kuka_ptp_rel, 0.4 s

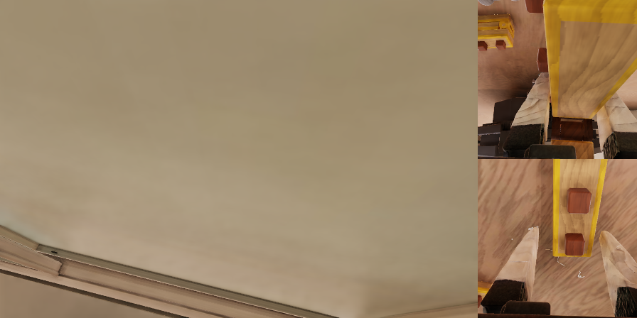R joints 18 131 -26 -68 -19 154, 89 -263 45, -14 -10 -99, -61 79 1, 50. L joints -51 122 -95 30 20 -51, 176 -12 166, -45 -16 -88, 14 -98 10, 31. Camera 521 97 952, -45 -9 -89, -19 98 0

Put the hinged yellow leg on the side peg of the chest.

R: PTP_REL {A1 -0.47, A2 1.43, A3 -1.25, A4 -0.52, A5 0.36, A6 -0.32}
R: GRIP(9.4)
L: GRIP(0.0)
